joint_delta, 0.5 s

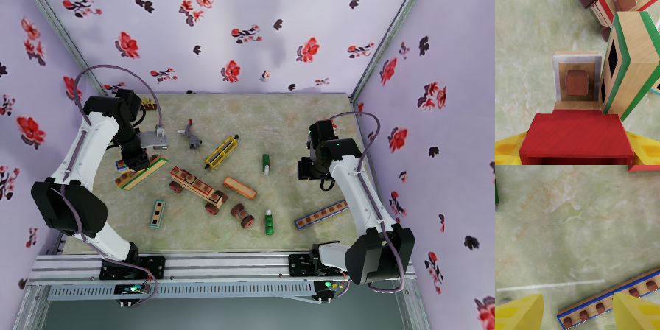R joints 8 75 67 -68 3 10, 257 -278 160, 24 -3 -97, -5 -100 2, 48. L joints -6 98 96 -88 0 63, 304 271 186, 1 0 -100, -93 -36 -1, 51. Camera -121 -44 912, 48 -3 -88, -2 -100 2

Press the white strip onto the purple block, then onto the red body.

R500500500500500500499 L448517511498497713459
